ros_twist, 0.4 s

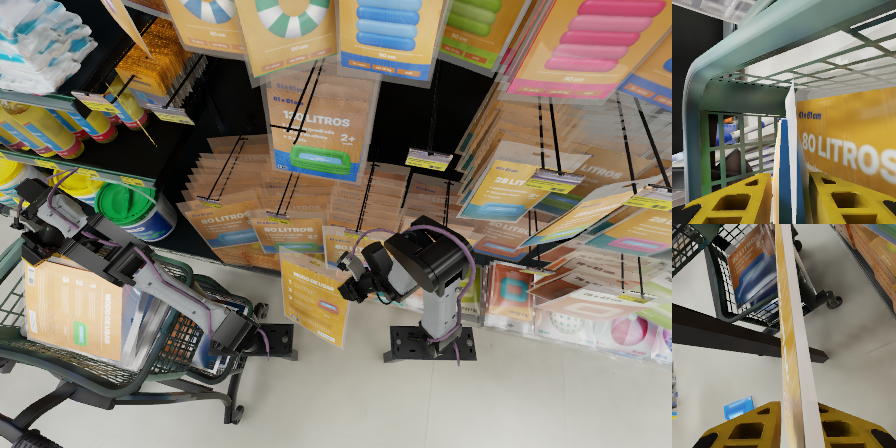R 153 0 790, 1 73 -68, 73 -47 -49, 11. L 172 776 945, -58 62 -53, 59 -13 -80, 19. Camera -78 4 1736, 42 2 -91, 2 -100 -1

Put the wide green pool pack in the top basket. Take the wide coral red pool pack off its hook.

right_twist: {linear: {x: 0.065, y: 0.079, z: 0.064}, angular: {x: 0.38, y: -0.54, z: 0.25}}
right_gripper: {position: 0.000}
left_twist: {linear: {x: 0.009, y: -0.009, z: 0.007}, angular: {x: 0.00, y: 0.01, z: -0.01}}
left_gripper: {position: 0.040}
